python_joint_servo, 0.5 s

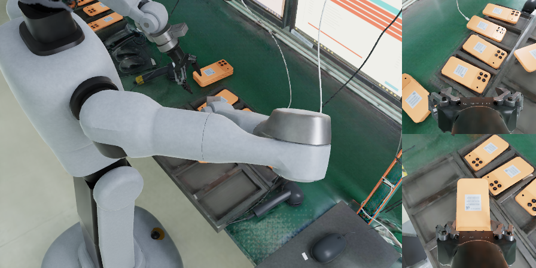R joints 34 42 -109 126 92 -26 18, 325 -92 83, 19 37 -91, 84 -53 -4, 77. L joints -33 -27 99 -115 -82 32 -2, 441 145 122, 32 -40 -86, -81 -59 -3, 98. Camera -135 -705 1063, 37 53 -77, 82 -57 0
right.servo_j([0.598, 0.738, -1.905, 2.192, 1.611, -0.450, 0.312])
right.gripper.move(0.077)
left.servo_j([-0.568, -0.465, 1.719, -2.005, -1.425, 0.566, -0.036])
left.gripper.move(0.098)

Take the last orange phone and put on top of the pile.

right.servo_j([0.618, 0.979, -1.901, 1.994, 1.386, -0.367, -0.031])
right.gripper.move(0.036)
left.servo_j([-0.697, -0.601, 1.835, -2.018, -1.212, 0.510, 0.263])
